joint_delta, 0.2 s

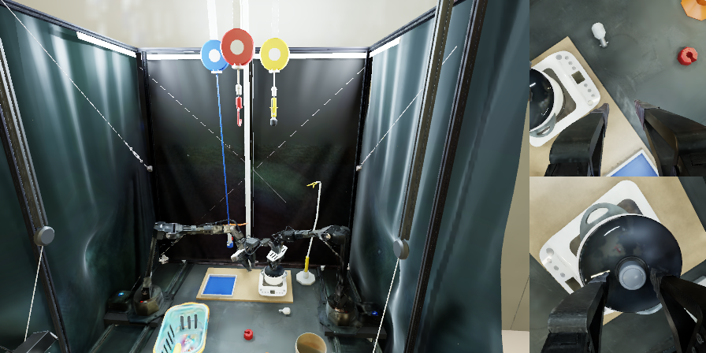R joints -38 2 22 2 50 -6, 238 -148 129, 16 22 -96, 84 -54 2, 41. L joints 21 14 -7 -30 61 61, 104 -36 218, -27 -50 -82, -86 51 -3, 26. Camera -999 -168 1026, 96 6 -28, 6 -100 1

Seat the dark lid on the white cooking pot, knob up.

R518498504449499631501 L500500500500500500501
